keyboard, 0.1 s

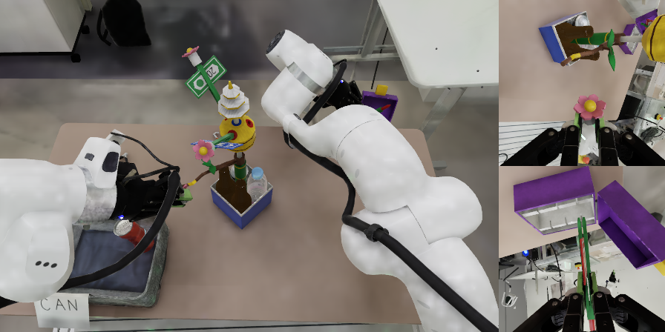R 324 784 636, 76 63 -13, 25 -11 96, 9. L -128 626 303, 59 73 34, 69 -68 26, 19. Camera 952, 0 86 51, 100 0 0

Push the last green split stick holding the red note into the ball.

R> a5 r2 s1 i1 j2 x9 L> a8 r9 w8 i1 e1 l1 x18
